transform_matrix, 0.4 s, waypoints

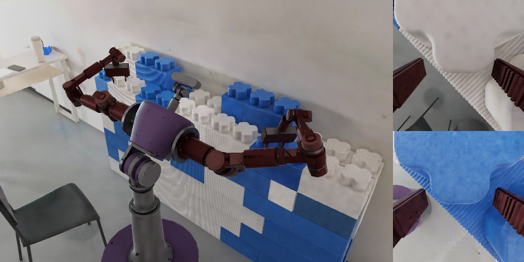R 578 -383 948, 28 31 -91, 71 -70 -2, 77. L 565 833 945, 29 31 -90, 71 -70 -1, 78. Base. Camera -784 -1000 2030, 63 53 -56, 64 -77 0
right matrix: 0.639 0.715 0.284 0.578 0.644 -0.699 0.311 -0.383 0.421 -0.016 -0.907 0.948; gripper: 0.077
left matrix: 0.639 0.710 0.295 0.565 0.640 -0.704 0.307 0.833 0.425 -0.008 -0.905 0.945; gripper: 0.078
base: 0.000 0.000 0.000

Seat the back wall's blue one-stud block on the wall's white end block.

right matrix: 0.640 0.713 0.286 0.569 0.640 -0.701 0.314 -0.381 0.424 -0.018 -0.905 1.009; gripper: 0.078
left matrix: 0.641 0.708 0.295 0.546 0.639 -0.706 0.307 0.813 0.425 -0.009 -0.905 1.002
base: 0.000 0.000 -0.002
